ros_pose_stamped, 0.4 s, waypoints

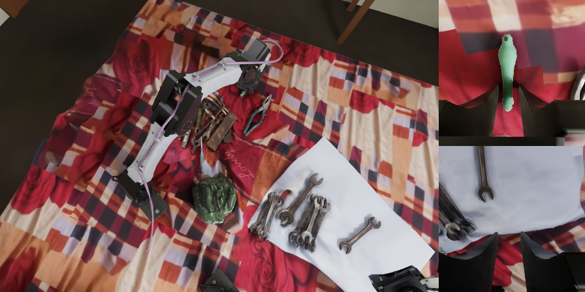R 336 -416 146, 40 -6 -91, -17 -98 -1, 32. L 568 277 24, 50 12 -86, 23 -97 0, 30. Camera 155 4 756, 21 22 -95, 73 -68 0
right_pose: {position: {x: 0.3365, y: -0.4163, z: 0.1464}, orientation: {x: 0.974, y: -0.087, z: 0.207, w: 0.014}}
right_gripper: {position: 0.0317}
left_pose: {position: {x: 0.5682, y: 0.2772, z: 0.0239}, orientation: {x: -0.958, y: -0.109, z: -0.263, w: 0.032}}
left_gripper: {position: 0.0297}

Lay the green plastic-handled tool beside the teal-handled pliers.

right_pose: {position: {x: 0.3367, y: -0.4162, z: 0.1471}, orientation: {x: 0.975, y: -0.088, z: 0.205, w: 0.016}}
right_gripper: {position: 0.0322}
left_pose: {position: {x: 0.5665, y: 0.2751, z: 0.0626}, orientation: {x: -0.957, y: -0.109, z: -0.266, w: 0.035}}
left_gripper: {position: 0.0302}
